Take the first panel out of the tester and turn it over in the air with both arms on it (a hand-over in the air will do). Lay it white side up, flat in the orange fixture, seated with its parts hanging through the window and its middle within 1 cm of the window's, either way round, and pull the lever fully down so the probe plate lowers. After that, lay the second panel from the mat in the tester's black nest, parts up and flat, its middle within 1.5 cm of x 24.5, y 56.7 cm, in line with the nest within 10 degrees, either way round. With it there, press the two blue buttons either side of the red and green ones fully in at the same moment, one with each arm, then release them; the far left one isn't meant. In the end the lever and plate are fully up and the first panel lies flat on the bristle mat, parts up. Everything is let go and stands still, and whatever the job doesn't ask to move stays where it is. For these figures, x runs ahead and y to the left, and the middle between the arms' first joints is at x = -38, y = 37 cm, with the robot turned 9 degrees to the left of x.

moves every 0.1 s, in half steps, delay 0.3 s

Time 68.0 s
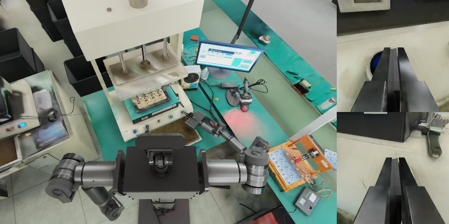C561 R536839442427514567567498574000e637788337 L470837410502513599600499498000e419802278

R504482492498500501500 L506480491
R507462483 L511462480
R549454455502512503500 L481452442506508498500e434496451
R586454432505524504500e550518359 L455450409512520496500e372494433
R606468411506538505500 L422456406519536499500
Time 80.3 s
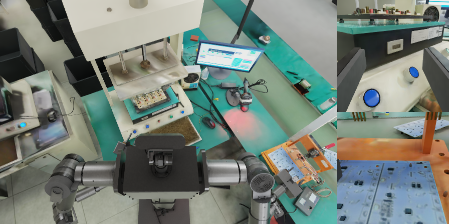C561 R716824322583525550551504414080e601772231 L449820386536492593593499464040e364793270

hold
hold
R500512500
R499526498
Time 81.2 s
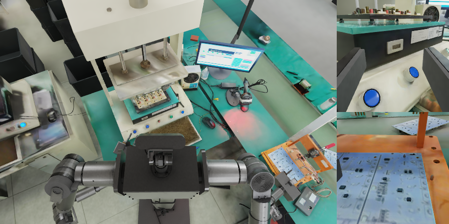C561 R712824318583525550551504414080e599769228 L449820386536492593593499464040e364793270

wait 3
R500504503
R502508506497500500500
R503510508
R500510507
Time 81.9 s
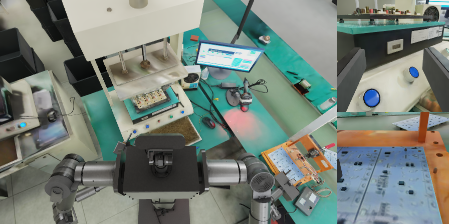C561 R712826319583525550551504414080e600770228 L449820386536492593593499464040e364793270

R501506504
hold
hold
hold
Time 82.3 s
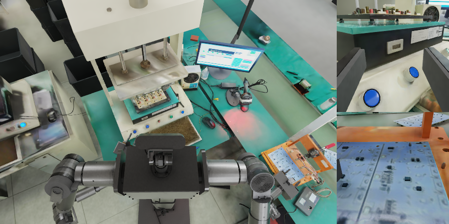C561 R712828320583525550551504414080e600771230 L449820386536492593593499464040e364793270

hold
R500502500
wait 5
R500502500
hold
hold
hold
hold
R497502507
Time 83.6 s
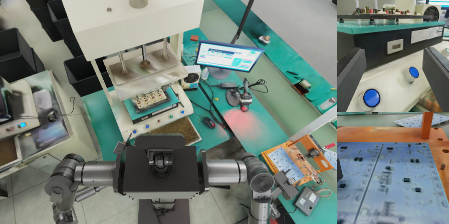C561 R713828320583525550551503414080e600772230 L449820386536492593593499464040e364793270

R495502513
R493500517
R493500517
R494502509
R497502502
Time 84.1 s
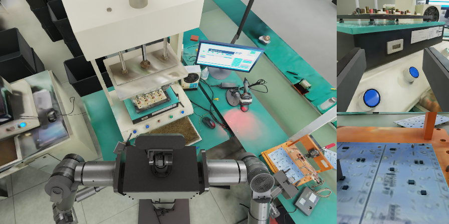C561 R713828321583525550551502414080e600773231 L449820386536492593593499464040e364793270

R497502502
hold
hold
hold
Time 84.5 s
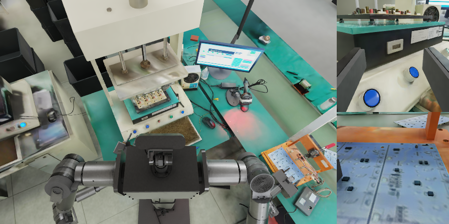C561 R713829322583525549551501414080e598774232 L449820386536492593593499464040e364793270

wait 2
R497500502
R498496504
R498490504
R497488502
R497484502
R498480504
R500480503
R500480503
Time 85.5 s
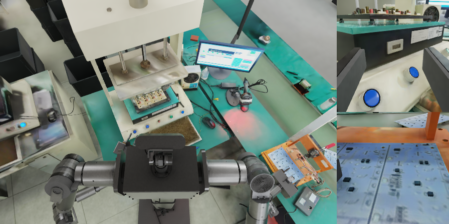C561 R712827322583526549550502414081e597774232 L449820386536492593593499464040e364793270

R500488503
R498496501
hold
hold
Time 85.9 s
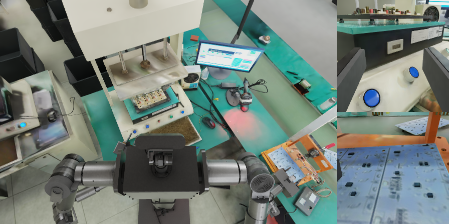C561 R712824322583526549550502414081e595774232 L449820386536492593593499464040e364793270

R503496505
R507492507
R513492508
R519496509
R519498509
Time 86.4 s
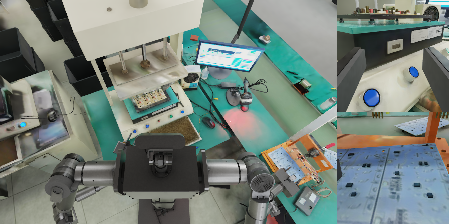C561 R712823323583526549550502414081e595774232 L449820386536492593593499464040e364793270

R517498510
R510498508
R503498505
hold
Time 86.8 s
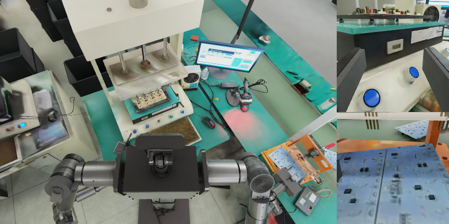C561 R716823324583526549551502414081e597775234 L449820386536492593593499464040e364793270

hold
R500506503
R498514501
R498516501
R500516503
